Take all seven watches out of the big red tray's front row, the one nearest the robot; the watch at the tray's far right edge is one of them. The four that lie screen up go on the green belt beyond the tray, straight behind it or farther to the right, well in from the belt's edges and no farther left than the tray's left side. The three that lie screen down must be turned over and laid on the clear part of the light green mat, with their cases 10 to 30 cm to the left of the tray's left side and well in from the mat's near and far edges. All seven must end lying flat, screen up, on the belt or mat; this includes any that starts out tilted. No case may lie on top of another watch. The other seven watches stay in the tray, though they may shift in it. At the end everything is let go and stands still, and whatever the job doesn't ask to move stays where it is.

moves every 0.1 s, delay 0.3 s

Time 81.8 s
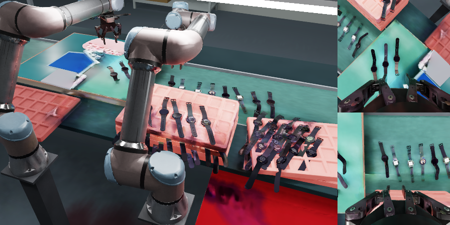C538 R511685587497599490594500466041 L418673630500600501407500462060

R511475488505502498500
R507484493503501499500
R504490496
R502494498
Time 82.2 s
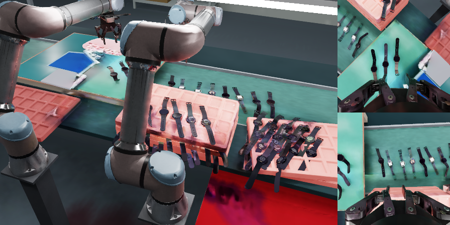C538 R516675582499600497593500462041 L418673630500600501407500462060

R501495499
R500496499
R500497500
R500498500
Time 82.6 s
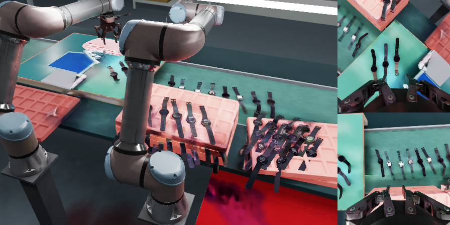C538 R517672581500600499592500461041 L418673630500600501407500462060

hold
hold
hold
hold
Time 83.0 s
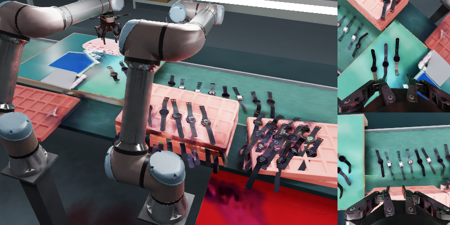C538 R518671581500600499592500461041 L418673630500600501407500462060

hold
hold
hold
hold
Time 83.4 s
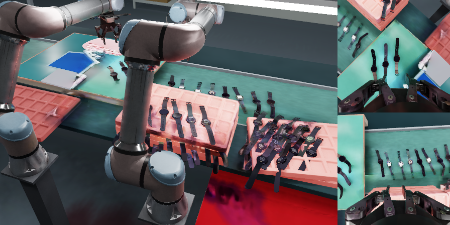C538 R518671581500600499592500461041 L418673630500600501407500462060

hold
hold
hold
hold
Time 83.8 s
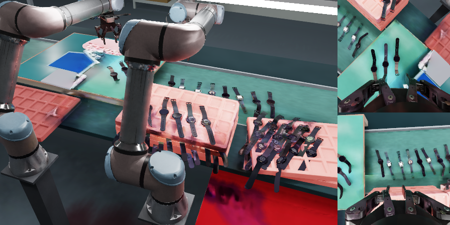C538 R518671581500600499592500461041 L418673630500600501407500462060

hold
hold
hold
hold
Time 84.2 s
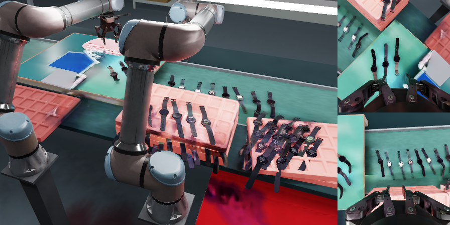C538 R518671581500600499592500461041 L418673630500600501407500462060

done
